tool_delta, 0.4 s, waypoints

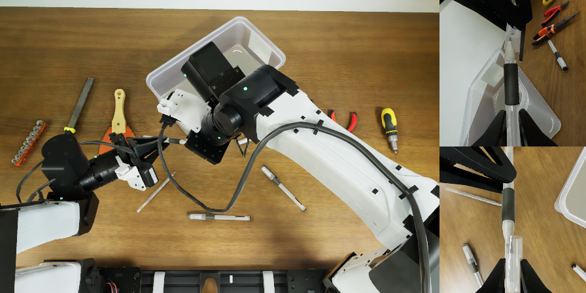R -34 567 222, -39 92 7, 41 10 91, 12. L -110 602 237, 85 14 51, 25 74 -62, 10. Camera 747, 1 93 36, 100 -1 0

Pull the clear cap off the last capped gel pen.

R431513605495543484488 L499502500499500499490
